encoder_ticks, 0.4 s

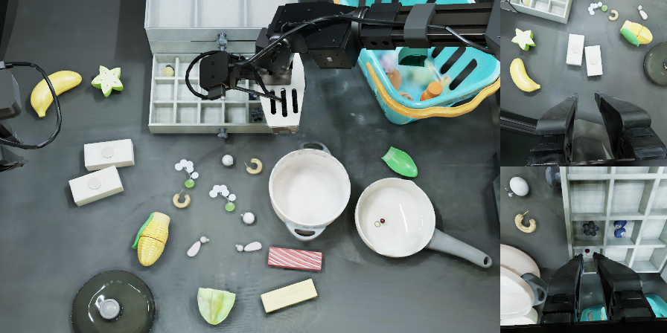R joints -22 26 3 1 61 -23, 157 -59 29, 0 -1 -100, 100 3 -1, 11. L joints 5 -55 62 8 56 -16, 43 295 136, 15 -44 -88, -95 -31 -1, 20. Camera -254 -2 850, 36 -1 -93, 0 -100 1
1802,2344,2084,2055,2741,1791,11,2106,1425,2751,2141,2680,1864,20

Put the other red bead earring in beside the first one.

1815,2266,2091,2054,2809,1786,11,2106,1425,2751,2141,2680,1864,20
